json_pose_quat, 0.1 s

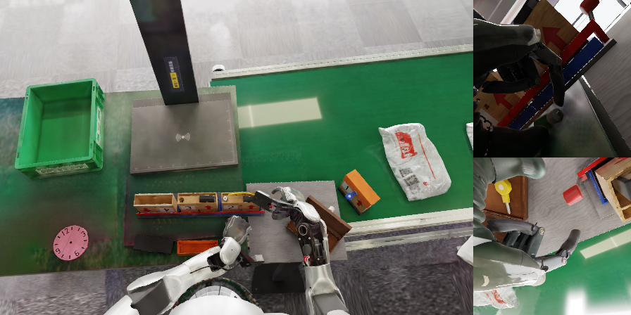R 451 -172 106, -9 42 -90, 99 -2 -11, 70, tips 23 101 125, 22 183 122, 2 108 56, -15 114 66, -36 110 60. L 381 -33 14, 36 28 -89, -72 69 -7, 20, tips 21 -114 122, 23 -143 123, 2 -109 60, -15 -115 69, -37 -114 64. Camera 73 -34 1300, 43 -1 -90, -3 -100 -1
{"right": {"position": [0.451, -0.172, 0.106], "rotation": [0.187, -0.707, -0.673, -0.113], "gripper": 0.070, "thumb": [0.023, 0.101, 0.125], "index": [0.022, 0.183, 0.122], "middle": [0.002, 0.108, 0.056], "ring": [-0.015, 0.114, 0.066], "little": [-0.036, 0.110, 0.060]}, "left": {"position": [0.381, -0.033, 0.014], "rotation": [0.228, -0.386, 0.892, 0.059], "gripper": 0.020, "thumb": [0.021, -0.114, 0.122], "index": [0.023, -0.143, 0.123], "middle": [0.002, -0.109, 0.060], "ring": [-0.015, -0.115, 0.069], "little": [-0.037, -0.114, 0.064]}}

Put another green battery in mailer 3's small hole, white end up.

{"right": {"position": [0.451, -0.173, 0.106], "gripper": 0.073, "index": [0.022, 0.182, 0.122]}, "left": {"position": [0.380, -0.033, 0.012], "rotation": [0.229, -0.386, 0.892, 0.060], "gripper": 0.017}}
